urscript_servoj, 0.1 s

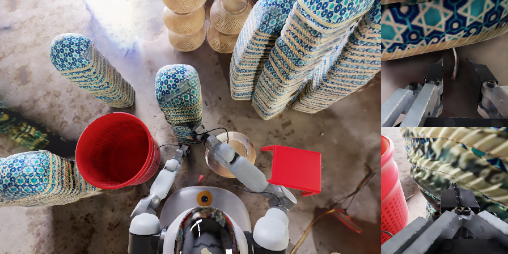R joints -36 63 -18 107 35 -28 4, 526 118 462, 64 71 -29, 74 -67 0, 0. L joints 55 -73 0 -59 -17 12 3, 475 140 11, 61 -26 -75, -39 -92 0, 26. Camera 177 12 1507, 29 7 -95, 4 -100 -6
servoj([-0.6297, 1.1062, -0.3186, 1.8700, 0.6039, -0.4825, 0.0665]) # right
rq_move(255) # right
servoj([0.9528, -1.2772, -0.0022, -1.0285, -0.3019, 0.2120, 0.0581]) # left
rq_move(184) # left

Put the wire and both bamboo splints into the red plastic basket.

servoj([0.9501, -1.2829, -0.0017, -1.0121, -0.2987, 0.1998, 0.0606]) # left
rq_move(238) # left
